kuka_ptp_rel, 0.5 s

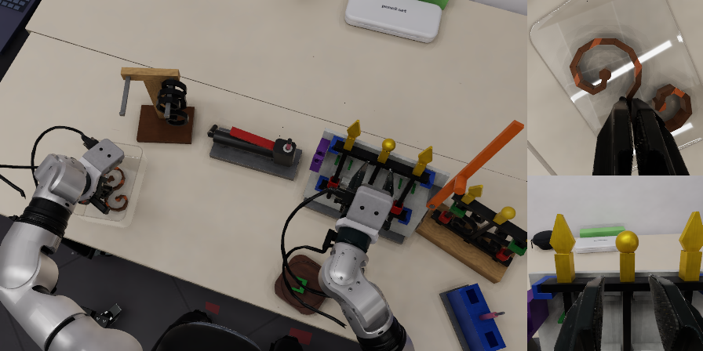R joints -45 -28 22 -27 56 41 -61, 394 -110 206, 100 -6 -6, -6 -100 0, 33. L joints -43 74 -36 25 -32 58 -51, 274 350 18, 24 -9 -97, -35 -94 0, 4. Camera 75 -34 922, 34 12 -93, 32 -95 0

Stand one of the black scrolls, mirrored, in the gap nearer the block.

R: GRIP(34.2)
L: GRIP(18.1)
